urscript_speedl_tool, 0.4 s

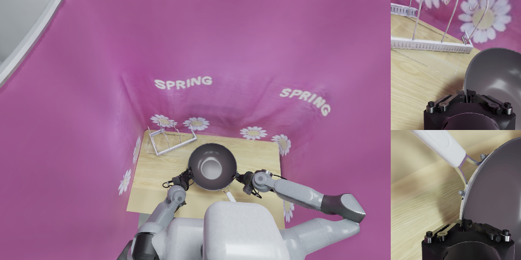R 239 1219 282, -28 92 29, -81 -39 43, 6. L -33 1222 342, 20 67 72, 91 -40 13, 7. Camera 1346, 0 89 45, 100 0 0

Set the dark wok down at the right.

speedl(in_tool([-0.002, 0.002, -0.002, 0.00, 0.00, 0.00]), a=5) # right
rq_move(255) # right
speedl(in_tool([0.003, 0.001, 0.000, 0.00, 0.00, 0.00]), a=5) # left
rq_move(255) # left
